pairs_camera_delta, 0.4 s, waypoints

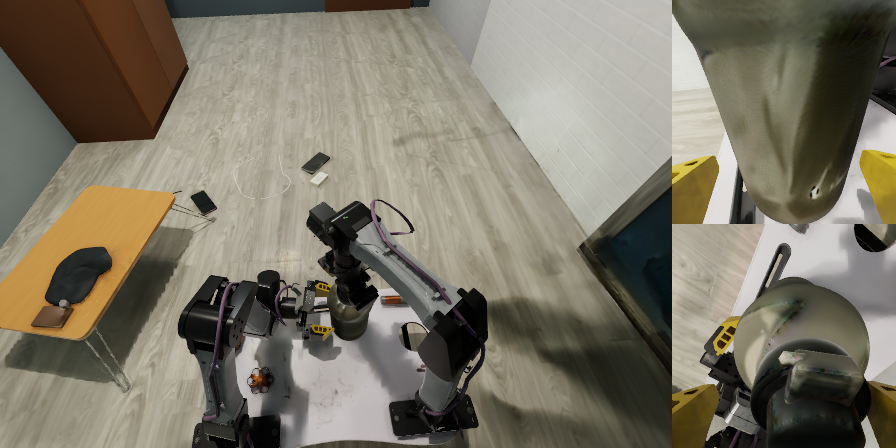R 25 150 738, 1 63 78, 60 62 -51, 94. L -13 234 843, 100 7 0, -6 78 -62, 94. Camera 881, -2 -62 -78

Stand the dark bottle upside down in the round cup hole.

R: position x=+4 y=+3 z=-2 rotation rx=-0.4 ry=+0.2 rz=-1.6 grip=+1 | L: position x=+0 y=+7 z=+3 rotation rx=-1.9 ry=+0.6 rz=+0.3
